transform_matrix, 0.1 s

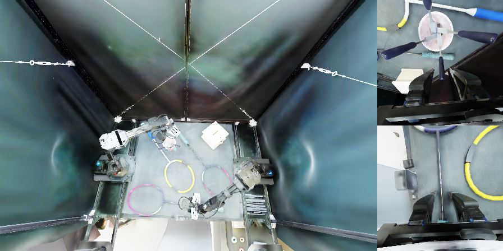R -235 -34 14, 7 53 -84, 99 -13 0, 34. L 243 79 186, 11 -12 -99, 67 74 -1, 39. Camera -234 -14 1242, 45 -1 -89, 2 -100 2
right matrix: 0.114 0.991 0.069 -0.235 0.835 -0.133 0.534 -0.034 0.539 -0.004 -0.842 0.014; gripper: 0.034
left matrix: -0.733 0.672 0.110 0.243 0.662 0.741 -0.115 0.079 -0.158 -0.012 -0.987 0.186; gripper: 0.039

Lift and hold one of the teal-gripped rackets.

right matrix: 0.094 0.993 0.067 -0.237 0.836 -0.115 0.537 -0.037 0.541 0.005 -0.841 0.014; gripper: 0.000
left matrix: -0.737 0.668 0.101 0.243 0.661 0.744 -0.100 0.079 -0.142 -0.007 -0.990 0.157; gripper: 0.038
